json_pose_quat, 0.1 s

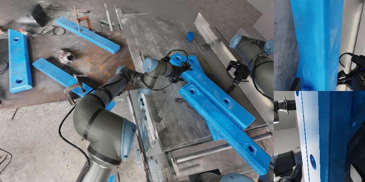R 453 -672 101, -58 68 -45, 20 -41 -89, 79. L 602 -452 107, 7 -89 -44, 20 -42 88, 81. Camera 94 30 799, 52 -18 -84, -19 -98 9
{"right": {"position": [0.453, -0.672, 0.101], "rotation": [0.482, -0.813, -0.248, 0.212], "gripper": 0.079}, "left": {"position": [0.602, -0.452, 0.107], "rotation": [0.527, 0.843, 0.105, -0.024], "gripper": 0.081}}

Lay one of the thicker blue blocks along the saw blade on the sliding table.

{"right": {"position": [0.457, -0.669, 0.098], "rotation": [0.483, -0.812, -0.248, 0.213]}, "left": {"position": [0.604, -0.453, 0.097], "rotation": [0.524, 0.844, 0.107, -0.026]}}
